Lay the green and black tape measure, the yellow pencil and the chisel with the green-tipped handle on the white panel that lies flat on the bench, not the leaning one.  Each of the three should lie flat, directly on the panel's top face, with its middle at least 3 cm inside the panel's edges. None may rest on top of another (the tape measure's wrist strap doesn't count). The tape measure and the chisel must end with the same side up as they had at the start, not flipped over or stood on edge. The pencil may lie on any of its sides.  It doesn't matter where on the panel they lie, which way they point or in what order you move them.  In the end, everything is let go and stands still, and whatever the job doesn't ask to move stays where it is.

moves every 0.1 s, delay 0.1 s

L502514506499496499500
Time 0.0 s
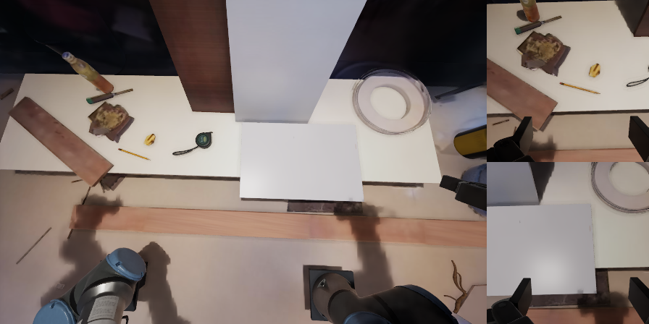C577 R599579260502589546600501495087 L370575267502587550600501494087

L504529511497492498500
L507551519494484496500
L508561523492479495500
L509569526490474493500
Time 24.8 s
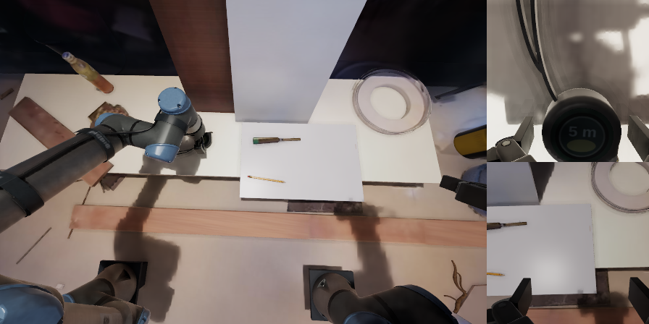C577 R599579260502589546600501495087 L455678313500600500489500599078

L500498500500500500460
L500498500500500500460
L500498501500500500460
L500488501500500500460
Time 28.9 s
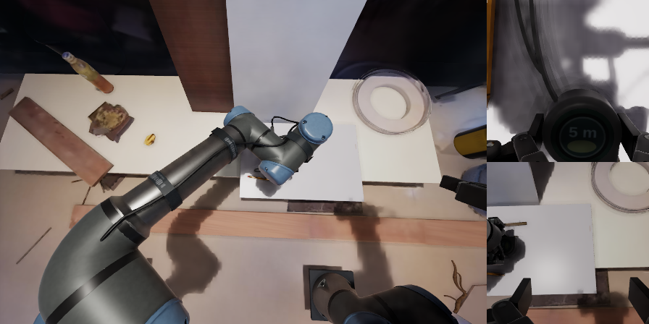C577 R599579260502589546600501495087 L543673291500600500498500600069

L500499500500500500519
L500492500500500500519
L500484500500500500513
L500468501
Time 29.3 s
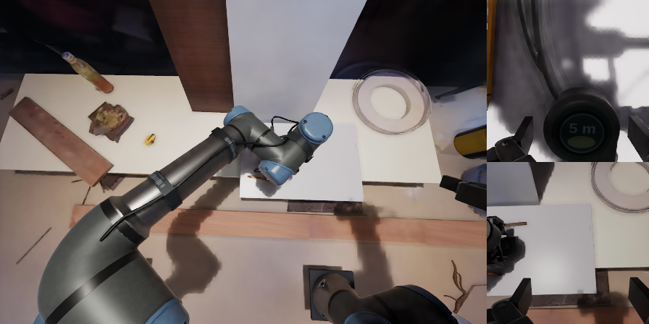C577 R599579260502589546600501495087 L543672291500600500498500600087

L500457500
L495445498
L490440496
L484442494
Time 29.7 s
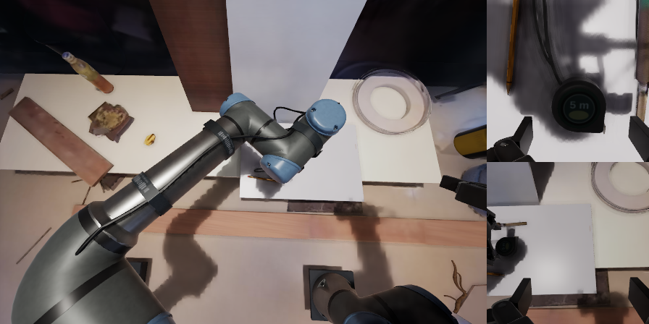C577 R599579260502589546600501495087 L542656290500600500498500600087

L482447494
L482460493
L485469494
L491485496
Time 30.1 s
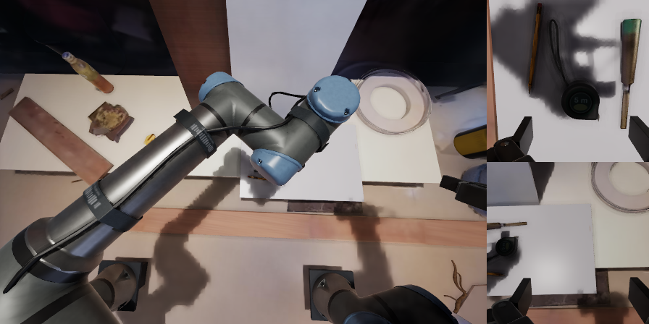C577 R599579260502589546600501495087 L536638288500600500498500600087

L496493499
hold
hold
hold
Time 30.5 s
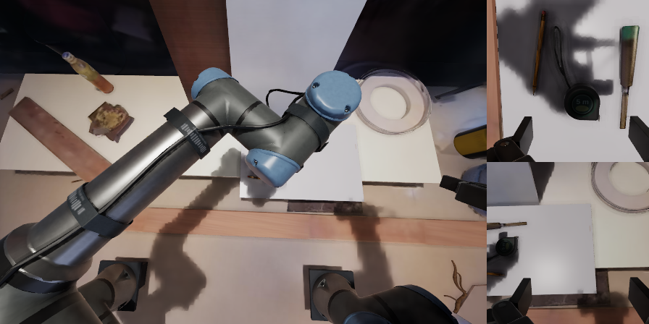C577 R599579260502589546600501495087 L535636287500600500498500600087

hold
hold
hold
hold
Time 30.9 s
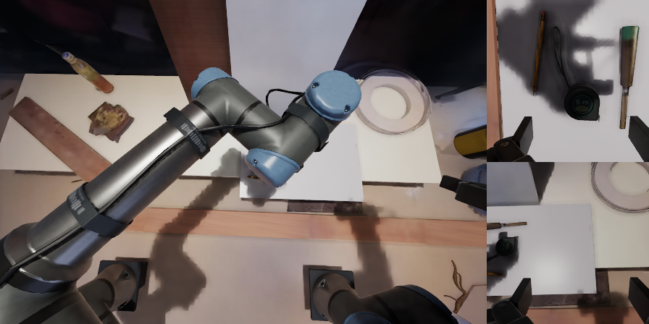C577 R599579260502589546600501495087 L535636288500600500498500600087

hold
hold
hold
hold
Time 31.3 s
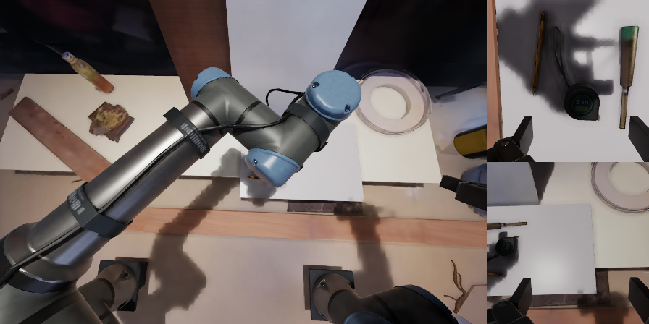C577 R599579260502589546600501495087 L535636288500600500498500600087

hold
hold
hold
hold
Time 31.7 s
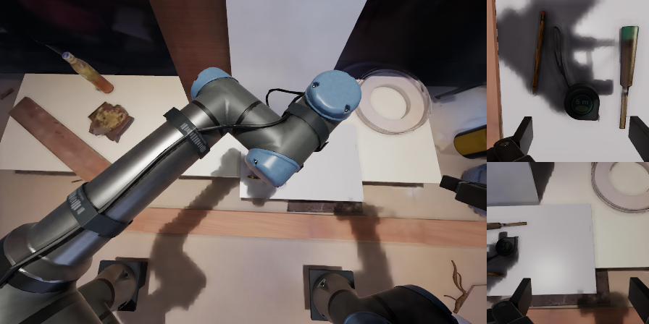C577 R599579260502589546600501495087 L535635288500600500498500600087

done
